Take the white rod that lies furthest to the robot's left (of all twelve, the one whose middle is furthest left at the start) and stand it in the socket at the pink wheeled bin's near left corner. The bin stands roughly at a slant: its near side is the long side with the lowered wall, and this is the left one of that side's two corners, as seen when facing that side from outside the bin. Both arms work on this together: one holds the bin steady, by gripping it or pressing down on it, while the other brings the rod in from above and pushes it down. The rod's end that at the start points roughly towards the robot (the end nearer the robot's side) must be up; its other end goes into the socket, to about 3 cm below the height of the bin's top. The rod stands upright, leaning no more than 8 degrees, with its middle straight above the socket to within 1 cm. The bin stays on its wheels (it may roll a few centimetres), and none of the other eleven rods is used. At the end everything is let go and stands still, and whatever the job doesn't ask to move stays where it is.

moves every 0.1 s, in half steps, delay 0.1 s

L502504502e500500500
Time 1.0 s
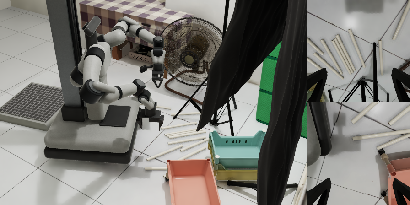C534 R497774587501600498599498486089e437686541 L508762682503600503508497600089e455696747

L511512505500494498500e500502500
L517526510498488498500e500502500
L528540521496482498500e498504500
L531556531496480496500e498506500
L538564540497478492500e498506500
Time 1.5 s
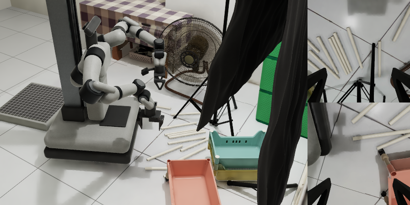C534 R497774587501600498599498486089e437686541 L512768685505600501500499600089e455696747

L533578549497478492500e498506498
L531588563499478492500e496506498
L528592573503482488500e496508498
L525592582504486485500e496508498
L512594589504490485500e496508498
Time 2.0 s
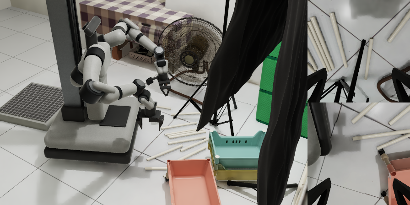C534 R497774587501600498599498486089e437686541 L519789699514599501484501599089e454698747

L500596595506496485500e494508499
L488588594506506485500e494506499
L474582591507512487500e494506499
L463572582505518489500e494506499
L454564577503524494500e494506499
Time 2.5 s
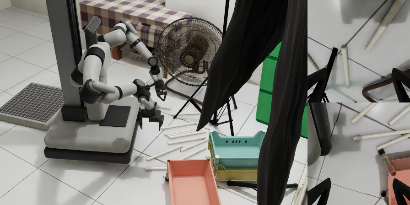C534 R497774587501600498599498486089e437686541 L515813721525597504489499599089e452700747

L441558571504528498500e492504499
L436548561502528500500e492504499
L428542546500530502500e492504499
L426534544499530506500e494502499
L429526536499526508500e494502499
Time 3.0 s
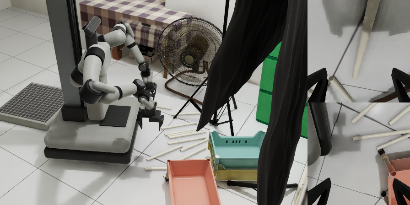C534 R497774587501600498599498486089e437686541 L496827736524597497518499598089e450701746

L445518528499522506500e496502500
L462510516498516504500e498502500
L473508513498510502500e498500500
L492502505e500500500
L502500504
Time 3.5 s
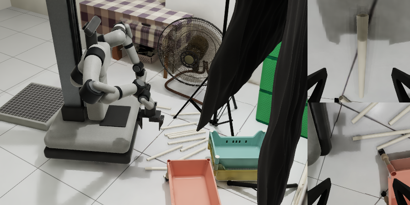C534 R497774587501600498599498486089e437686541 L487830740520598493529501596089e449701746

hold
hold
L504500502
L504500502
hold
hold
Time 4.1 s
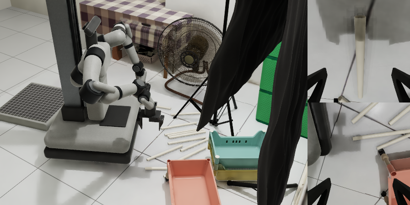C534 R497774587501600498599498486089e436686541 L487830741520598493530501596089e449701746

hold
R512514477506498499500
R523528455514494500500
R527538431516498500490
R521540431516498502490
R518534446514496502495
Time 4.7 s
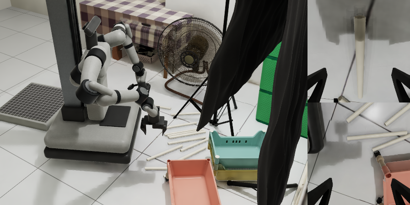C534 R503779578502600509600499491078e433686540 L487830741520598493530501596089e449701746

R521534448514496500495
R521538448516496500494
R518538444516498502500
R518538444516496502493
R523536449518494502494
